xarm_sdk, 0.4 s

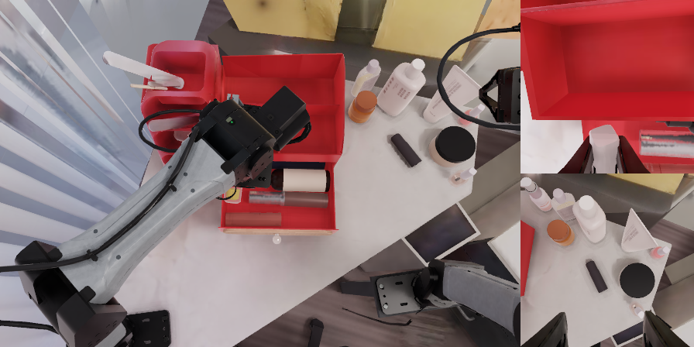R 269 -355 321, 50 -2 -87, -1 -100 2, 49. L 253 39 169, 21 9 -97, -20 -97 -14, 16. Camera 57 23 798, 28 -4 -96, -14 -99 0
right.set_servo_cartesian([269.1, -355.0, 320.9, 179.0, -29.8, -0.3])
right.set_gripper_position(420)
left.set_servo_cartesian([252.9, 39.4, 169.4, -172.0, -10.5, -13.1])
left.set_gripper_position(138)

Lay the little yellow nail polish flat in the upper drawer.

right.set_servo_cartesian([269.1, -355.1, 320.8, 178.9, -29.8, -0.2])
right.set_gripper_position(417)
left.set_servo_cartesian([261.7, 37.0, 178.1, -171.2, -12.9, -11.1])
left.set_gripper_position(88)
